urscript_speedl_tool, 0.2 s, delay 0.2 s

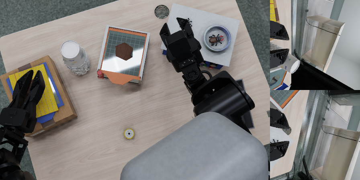R 108 1062 365, -18 54 82, 90 -26 36, 29. L -278 1049 213, 22 23 95, 92 -38 -12, 20. Camera 1233, 0 99 16, 100 0 0

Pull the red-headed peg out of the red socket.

speedl(in_tool([-0.002, -0.105, -0.005, 0.00, 0.29, 0.25]), a=5) # right
rq_move(174) # right
speedl(in_tool([-0.077, 0.067, 0.000, -0.13, 0.06, -0.37]), a=5) # left
rq_move(201) # left
